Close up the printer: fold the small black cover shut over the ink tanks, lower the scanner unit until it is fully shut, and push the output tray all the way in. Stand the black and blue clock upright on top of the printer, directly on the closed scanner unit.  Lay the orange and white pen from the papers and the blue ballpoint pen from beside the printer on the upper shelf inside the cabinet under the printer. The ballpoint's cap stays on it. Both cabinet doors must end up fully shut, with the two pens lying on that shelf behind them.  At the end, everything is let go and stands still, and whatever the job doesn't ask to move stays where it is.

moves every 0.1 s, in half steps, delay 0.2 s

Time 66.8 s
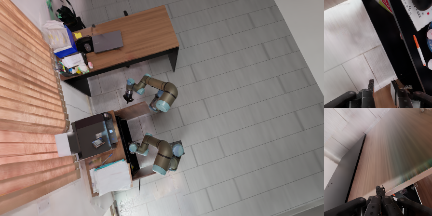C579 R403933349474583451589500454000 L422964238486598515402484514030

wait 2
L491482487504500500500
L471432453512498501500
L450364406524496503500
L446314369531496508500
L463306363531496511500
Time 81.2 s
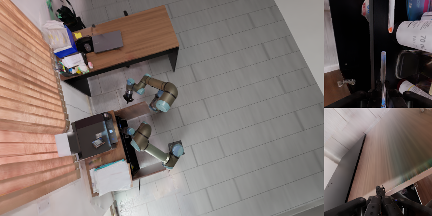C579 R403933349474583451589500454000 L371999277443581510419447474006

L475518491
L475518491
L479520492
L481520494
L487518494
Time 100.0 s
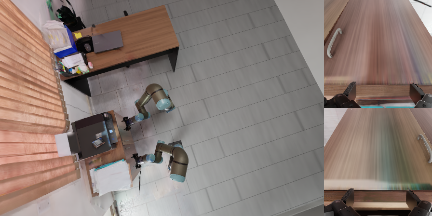C579 R393931284431569478530500405087 L423931189432570478530500405088

done
